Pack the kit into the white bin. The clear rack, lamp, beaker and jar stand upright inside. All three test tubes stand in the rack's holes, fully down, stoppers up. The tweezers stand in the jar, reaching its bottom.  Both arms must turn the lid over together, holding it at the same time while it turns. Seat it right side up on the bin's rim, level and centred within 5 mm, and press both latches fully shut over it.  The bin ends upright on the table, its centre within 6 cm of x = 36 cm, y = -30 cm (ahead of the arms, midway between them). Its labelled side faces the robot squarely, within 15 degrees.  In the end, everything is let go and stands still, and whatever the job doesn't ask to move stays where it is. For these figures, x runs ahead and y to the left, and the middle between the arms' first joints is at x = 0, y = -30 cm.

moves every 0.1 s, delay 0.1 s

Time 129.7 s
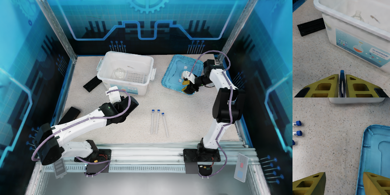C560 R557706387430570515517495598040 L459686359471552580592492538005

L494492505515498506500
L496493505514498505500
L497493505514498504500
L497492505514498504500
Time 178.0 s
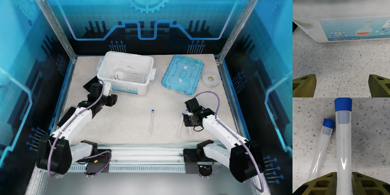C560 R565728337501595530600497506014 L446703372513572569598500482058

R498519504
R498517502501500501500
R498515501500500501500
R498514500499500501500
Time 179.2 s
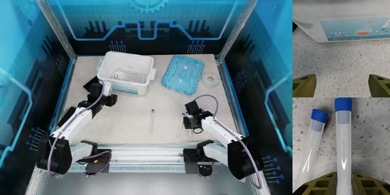C560 R566734336501596528600497506014 L446703372513572569598500482058

R498508499499500501513
R498508499499500501509
R499507499
R498504500
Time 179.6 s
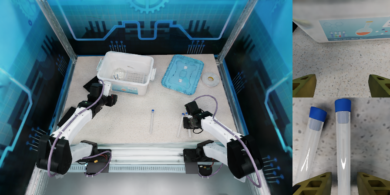C560 R566735336502596528600497506026 L446703372513572569598500482058

R498501501
R498500501
hold
hold
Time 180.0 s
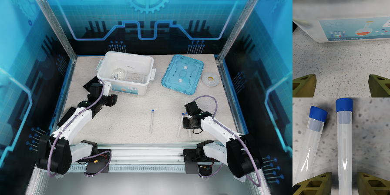C560 R565735336501596528600497506026 L446703372513572569598500482058

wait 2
R507484489495505497500
R514469478491510494500
R503449491499512495500
R488436509510511497500
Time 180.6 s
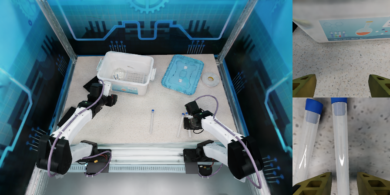C560 R566732334502597524600497502026 L446703372513572569598500482058

R477446514514509497500
R476460512514509497500
R476471511513510497500
R484477511511510496500
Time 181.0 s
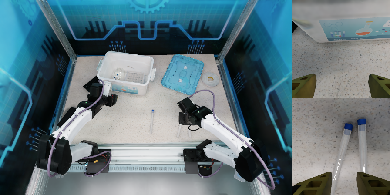C560 R555718337501594535600499499026 L446703372513572569598500482058

R480478514513510497500
R475477516515509498500
R467476517516508499500
R474477517515508500500
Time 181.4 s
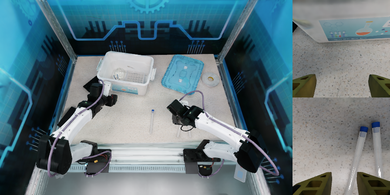C560 R546715337504591541600497496026 L446703372513572569598500482058

R471477519517509501500
R467478519518509502500
R459479520519508502500
R466480519517508503500
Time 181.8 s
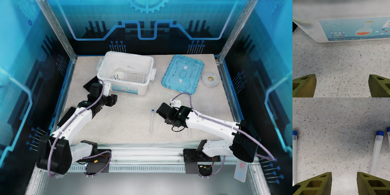C560 R535713338506587549600497493026 L446703372513572569598500482058

R466482518517507503500
R463484516517505502500
R457486514517502501500
R461490511514501500500
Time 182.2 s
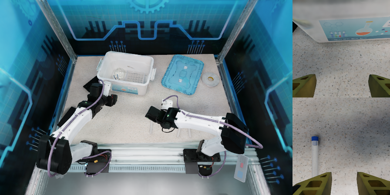C560 R524713340506582557600499491026 L446703372513572569598500482058

R467492509512500500500
R474493509511501500500
R477494509511501501500
R479496509510502501500
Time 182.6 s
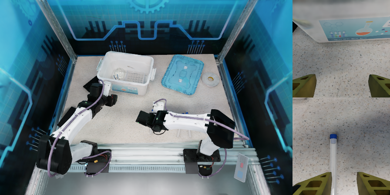C560 R514716340506579561600498493026 L446703372513572569598500482058

R480498509510502502500
R483499509509501502500
R486500509509501502500
R489497509508501501500
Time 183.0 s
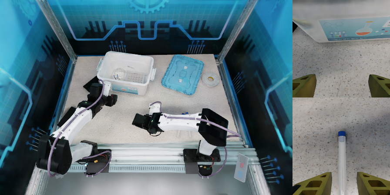C560 R509720340505578562600499494026 L446703372513572569598500482058

R495498507507501499500
R500499505506501497500
R502499504506501496500
R505501504506501495500
